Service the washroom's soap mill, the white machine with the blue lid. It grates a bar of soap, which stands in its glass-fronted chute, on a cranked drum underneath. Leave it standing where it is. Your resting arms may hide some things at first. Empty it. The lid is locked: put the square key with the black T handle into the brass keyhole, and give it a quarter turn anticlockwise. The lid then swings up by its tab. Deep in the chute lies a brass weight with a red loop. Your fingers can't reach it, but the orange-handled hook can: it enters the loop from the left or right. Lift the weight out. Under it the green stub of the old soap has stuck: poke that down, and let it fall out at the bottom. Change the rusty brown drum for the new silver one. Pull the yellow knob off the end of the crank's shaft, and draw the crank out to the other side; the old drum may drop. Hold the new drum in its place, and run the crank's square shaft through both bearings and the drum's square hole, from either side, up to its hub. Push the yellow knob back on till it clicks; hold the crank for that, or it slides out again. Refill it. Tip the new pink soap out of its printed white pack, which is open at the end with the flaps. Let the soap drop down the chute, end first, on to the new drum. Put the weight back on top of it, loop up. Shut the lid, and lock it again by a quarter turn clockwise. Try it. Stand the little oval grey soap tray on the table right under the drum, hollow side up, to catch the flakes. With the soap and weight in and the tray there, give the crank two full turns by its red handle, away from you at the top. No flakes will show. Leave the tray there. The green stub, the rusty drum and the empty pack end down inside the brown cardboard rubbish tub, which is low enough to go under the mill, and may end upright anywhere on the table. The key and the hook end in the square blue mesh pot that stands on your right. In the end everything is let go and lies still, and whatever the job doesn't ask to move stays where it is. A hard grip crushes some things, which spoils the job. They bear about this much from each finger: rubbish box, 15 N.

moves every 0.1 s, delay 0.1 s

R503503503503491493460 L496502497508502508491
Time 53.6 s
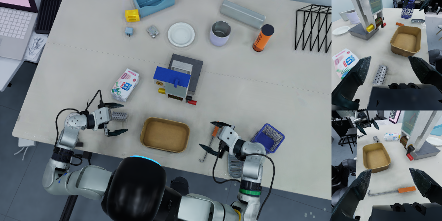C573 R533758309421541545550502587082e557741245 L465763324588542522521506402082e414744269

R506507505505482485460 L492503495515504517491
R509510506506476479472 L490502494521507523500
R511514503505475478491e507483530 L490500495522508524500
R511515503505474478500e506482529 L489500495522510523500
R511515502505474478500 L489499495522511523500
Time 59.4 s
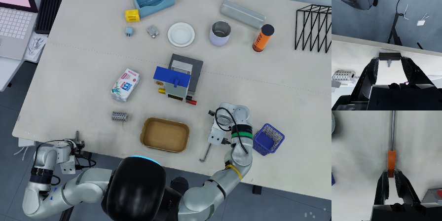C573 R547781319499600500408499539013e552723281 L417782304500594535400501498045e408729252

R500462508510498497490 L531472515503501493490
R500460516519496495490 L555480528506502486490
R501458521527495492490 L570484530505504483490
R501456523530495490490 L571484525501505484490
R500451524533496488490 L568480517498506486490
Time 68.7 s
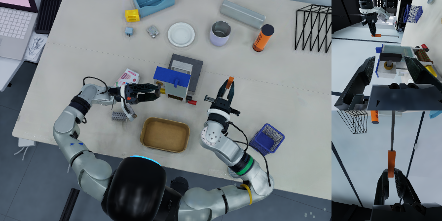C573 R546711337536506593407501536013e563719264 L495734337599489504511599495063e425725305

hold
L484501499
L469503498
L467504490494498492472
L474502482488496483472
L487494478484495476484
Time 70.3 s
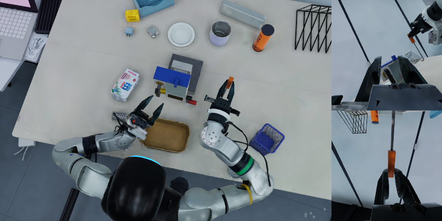C573 R546711337536506593407501536013e563719264 L495721327559448562580539455035e423743290

L522500504478490492500
L518504506480490494500
L516505506481491495500
L511508509483490496500
L508509509484490496500
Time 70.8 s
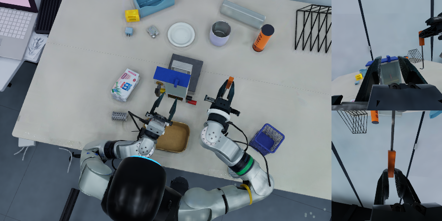C573 R546711337536506593407501536013e563719264 L504721331542466584591513460035e442754292

L505513511485489496500
L503514512485489496500
L501509507491493498500
L501503502497497499500
L501499498
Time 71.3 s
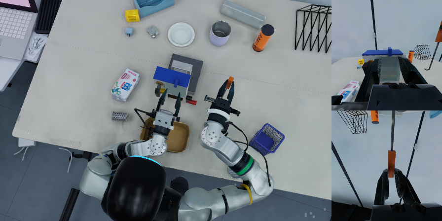C573 R546711337536506593407501536013e563719264 L505726336527484595596500472035e454756290

L502497497
L502496496
L502496496
L502496496
L501497497
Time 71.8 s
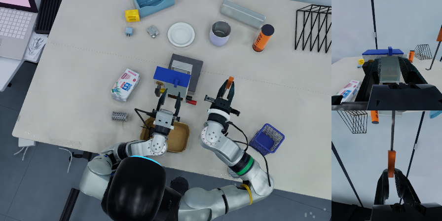C573 R546711337536506593407501536013e563719264 L505727337527484595596500473035e455757289

L501498498
hold
hold
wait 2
L501499505
L502497509
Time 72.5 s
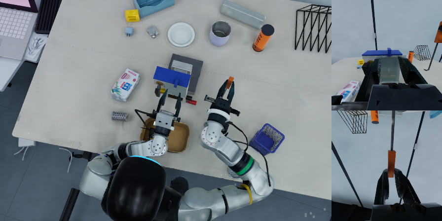C573 R546711337536506593407501536013e563719264 L506726336527483595596500473035e455756290

L503498512498500500500
L502500509
L502501508
L502501508
L502500509
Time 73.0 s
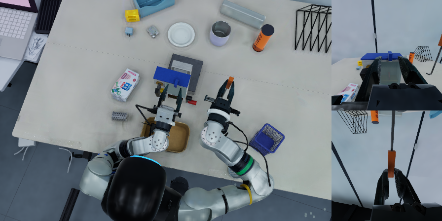C573 R546711337536506593407501536013e563719264 L506724339527483595596500473035e456755291

L502500509
L502499508
L502500505499500500471
L501501503499500500471
L501502502499500500485
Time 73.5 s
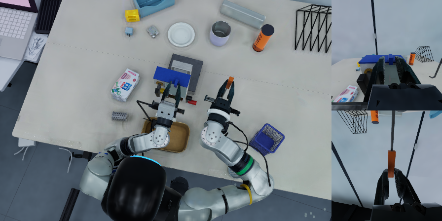C573 R546711337536506593407501536013e563719264 L507723342527484595596500473015e458754293

L499502502
L499502502
L499502502
L499502502
L499502502
L499501502
L499501502
L499501502
L499502502
L499502502
L499501502
L499502502
L499502502
L499502502
L499501502
L499502502
L500493506493499502500
L501485510488499504500
L502481515485500505500
L502484517484501505500
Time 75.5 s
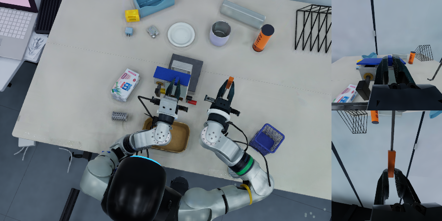C573 R546711337536506593407501536013e563719264 L508721343526490596596499474009e462752294

L503488521484500505500
L504492524483500505500
L504497524485500504500
L503502522486500504500
L504504518489500503500
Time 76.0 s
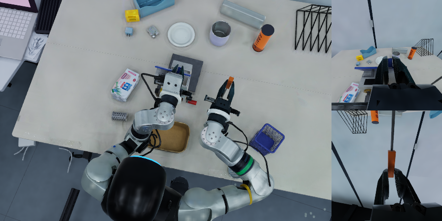C573 R546711337536506593407501536013e563719264 L511714352527516595596499473009e476738300

L502505512492500503500
L501506509494500502500
L501507509495500502500e494493508
L501508509494500503500e493492509
L502508509494500503500
